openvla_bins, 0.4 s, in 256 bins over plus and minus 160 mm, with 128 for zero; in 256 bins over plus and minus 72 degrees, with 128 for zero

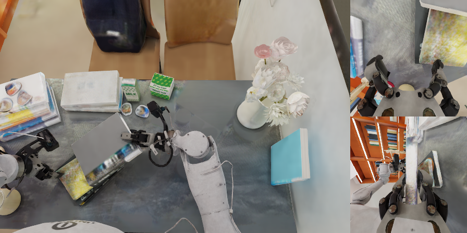R -167 68 764, -96 -11 26, 23 22 95, 29. L -443 164 811, 20 8 98, 70 69 -20, 113. Camera 871, -2 -37 -93

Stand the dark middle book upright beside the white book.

211 137 101 132 145 145 0 119 156 139 128 130 133 239
